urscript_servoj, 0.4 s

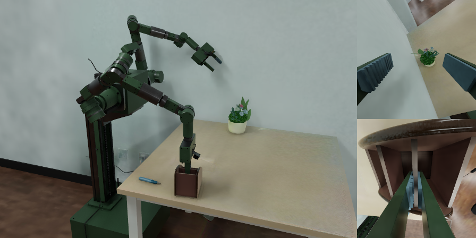R joints 33 67 -66 -70 143 62 6, 540 -446 109, 0 1 -100, 15 -99 -1, 6. L joints 89 -110 -62 -118 -64 -37 -86, 455 370 431, 78 1 -63, -31 -86 -40, 86. Camera 946 -1674 827, -32 88 -34, 94 34 0
servoj([0.5814, 1.1719, -1.1485, -1.2302, 2.4977, 1.0813, 0.1118]) # right
rq_move(238) # right
servoj([1.5451, -1.9147, -1.0846, -2.0619, -1.1177, -0.6477, -1.4967]) # left
rq_move(1) # left

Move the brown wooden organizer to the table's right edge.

servoj([0.5753, 1.1729, -1.1503, -1.2333, 2.4958, 1.0731, 0.1166]) # right
rq_move(255) # right
